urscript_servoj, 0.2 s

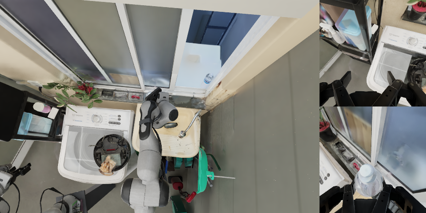R joints 3 2 -23 -126 60 146 -93, 628 -485 296, 62 28 -73, 44 -90 4, 58. L joints 4 -63 6 -162 2 126 7, 350 384 385, 46 0 -89, -1 -100 -1, 88. Camera 261 -467 1496, 22 -5 -97, -23 -97 0
servoj([0.0570, 0.0282, -0.4041, -2.1972, 1.0390, 2.5521, -1.6241]) # right
rq_move(86) # right
servoj([0.0715, -1.1019, 0.1019, -2.8228, 0.0383, 2.2007, 0.1257]) # left
rq_move(2) # left

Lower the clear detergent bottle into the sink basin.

servoj([0.0217, -0.2237, -0.4010, -2.3604, 0.7961, 2.5328, -1.3914]) # right
rq_move(202) # right
rq_move(0) # left
